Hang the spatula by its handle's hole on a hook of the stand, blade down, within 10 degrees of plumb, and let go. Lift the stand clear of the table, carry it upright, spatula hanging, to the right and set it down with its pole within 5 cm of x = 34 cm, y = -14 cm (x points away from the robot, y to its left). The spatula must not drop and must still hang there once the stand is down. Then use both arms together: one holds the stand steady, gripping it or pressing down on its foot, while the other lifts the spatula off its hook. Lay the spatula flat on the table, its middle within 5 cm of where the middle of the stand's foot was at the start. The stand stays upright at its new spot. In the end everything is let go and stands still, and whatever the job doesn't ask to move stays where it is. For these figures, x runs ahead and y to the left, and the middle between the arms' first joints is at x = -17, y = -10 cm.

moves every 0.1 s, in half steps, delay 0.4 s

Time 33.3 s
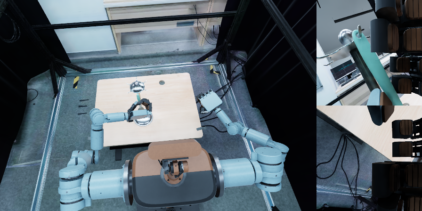C560 R565767410506597522513521403015e650734321 L466729394481484597598505520016e404749314

L501498499500500500512
L500498497500500500512
L501494493500500500516
L503490486500500500512
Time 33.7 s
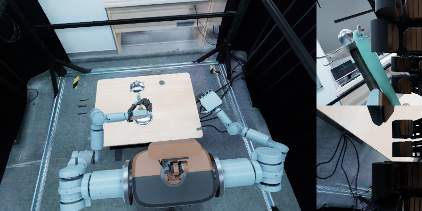C560 R565767410506597522513521403015e650734321 L466729394481484597598505520017e404749314

L504486476500500500515
L506482469500500500512
L507472459501500499515
L509466452501500499512
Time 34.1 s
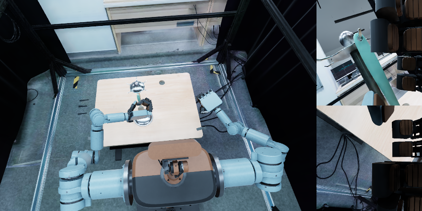C560 R565767410506597522513521403015e650734321 L466729393481484597598505520035e404749314

L507472459501500501505
L505476468
L503486483
L503496497
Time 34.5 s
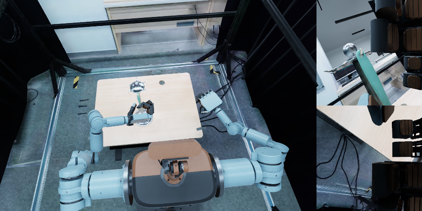C560 R565767410506597522513521403015e650734321 L467724385481485597598505520056e404749314

hold
hold
L501522507497500500500e500510486
L501586521492494500500e498534449
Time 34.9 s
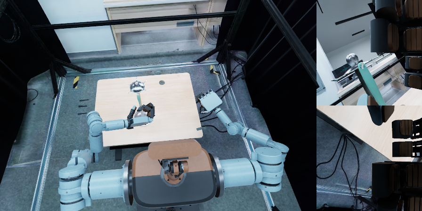C560 R565767410506597522513521403015e650734321 L468720379481484597598506520058e405749315

L498670527482488504500e497556405
L493738504476488512500e497558377
L490760467479492521500e496548367
L491736436480496522500e498530381
L495652441487498515500e499514422
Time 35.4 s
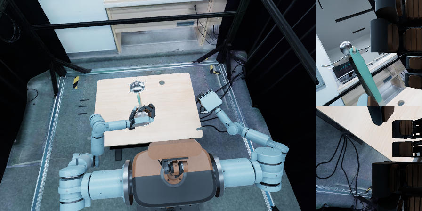C560 R565767410506597522513521403015e650734321 L469728382479485597597505522059e405751311

L497558472493500507500e499504470
L500510494
hold
hold
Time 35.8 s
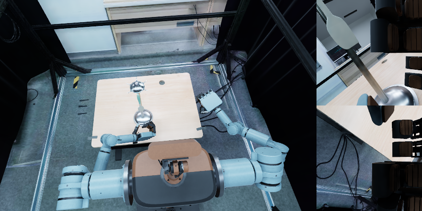C560 R565767410506597522513521403015e650734321 L466782376474496596594524526059e404762284

hold
L500502508e501500504
L495506532e507498524
L489508561e509492547
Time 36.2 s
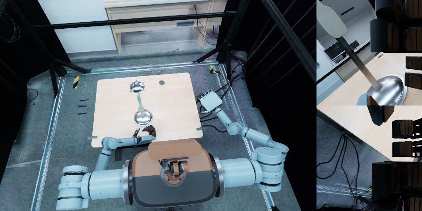C560 R565767410506597522513521403015e650734321 L466787374474497597593526525059e404762281

L488508579499498501500e513486565
L488502588e518480572
L492494586499498499500e519476574
L496490576499500496500e515474567
L501490558e512476552
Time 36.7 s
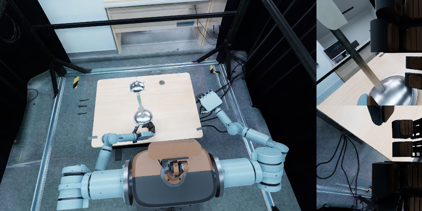C560 R565767410506597522513521403015e650734321 L465788384474497597593527526059e406761288

L502492534e508484531
L501496513e504494513
hold
hold
